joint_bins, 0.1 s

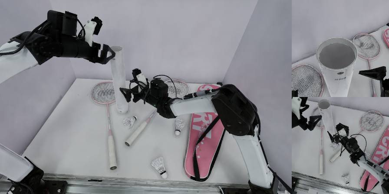R joints 50 128 86 40 0 0, 415 98 226, 64 77 -3, -77 64 0, 93. L joints -30 84 94 -35 0 -1, 389 188 408, 80 -44 -41, -49 -87 0, 88. Camera -174 7 670, 75 1 -66, 3 -100 2

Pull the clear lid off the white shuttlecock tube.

128 128 128 128 128 128 255 128 130 129 128 128 128 239
